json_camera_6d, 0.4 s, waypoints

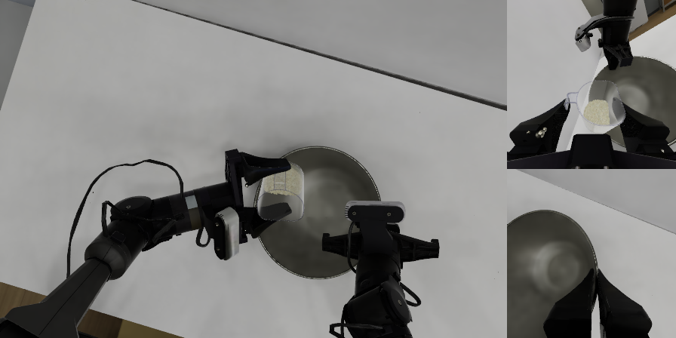R 198 77 816, 21 -46 86, 97 4 -22, 3. L 43 30 779, 95 -21 21, 5 80 59, 78. Camera 953, 0 -4 -100
{"right": {"position": [0.198, 0.077, 0.816], "rotation": [-0.064, -0.885, -0.462, 0.975, 0.043, -0.218], "gripper": 0.003}, "left": {"position": [0.043, 0.030, 0.779], "rotation": [0.295, 0.553, -0.779, 0.052, 0.805, 0.591], "gripper": 0.078}}

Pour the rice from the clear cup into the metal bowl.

{"right": {"position": [0.198, 0.077, 0.816], "rotation": [-0.064, -0.885, -0.462, 0.975, 0.043, -0.218], "gripper": 0.000}, "left": {"position": [0.043, 0.031, 0.780], "rotation": [0.294, 0.548, -0.783, 0.055, 0.808, 0.586], "gripper": 0.050}}
